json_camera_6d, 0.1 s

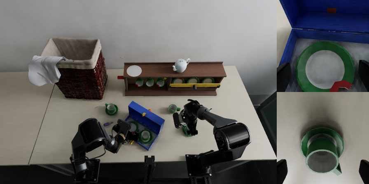R 300 194 966, 20 53 82, 1 -84 54, 97. L -47 222 1017, 37 -22 90, 89 37 -28, 92. Camera 998, -3 -55 -83
{"right": {"position": [0.300, 0.194, 0.966], "rotation": [-0.979, 0.098, 0.178, 0.015, -0.840, 0.543], "gripper": 0.097}, "left": {"position": [-0.047, 0.222, 1.017], "rotation": [0.267, -0.904, -0.335, 0.889, 0.365, -0.277], "gripper": 0.092}}

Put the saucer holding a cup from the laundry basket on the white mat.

{"right": {"position": [0.300, 0.194, 0.966], "rotation": [-0.979, 0.098, 0.178, 0.014, -0.839, 0.544], "gripper": 0.098}, "left": {"position": [-0.063, 0.225, 0.987], "rotation": [0.246, -0.911, -0.332, 0.904, 0.339, -0.260], "gripper": 0.092}}
